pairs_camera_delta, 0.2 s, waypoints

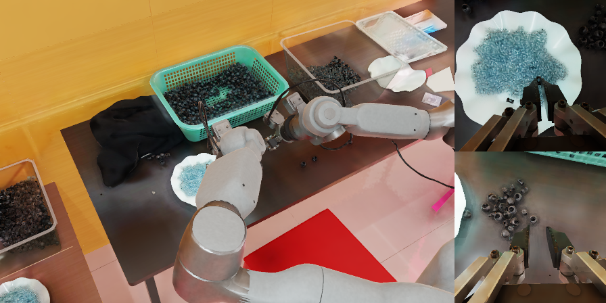R 110 -17 1323, -37 24 90, 74 -51 44, 23. L -28 68 1240, -19 28 94, 91 -32 27, 5. Camera 1031, 0 -66 -75

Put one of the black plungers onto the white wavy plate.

R: position x=-6 y=-7 z=+5 rotation rx=-1.9 ry=+1.5 rz=-0.6 | L: position x=-9 y=+4 z=-4 rotation rx=+0.1 ry=-0.2 rz=+0.2 grip=-5
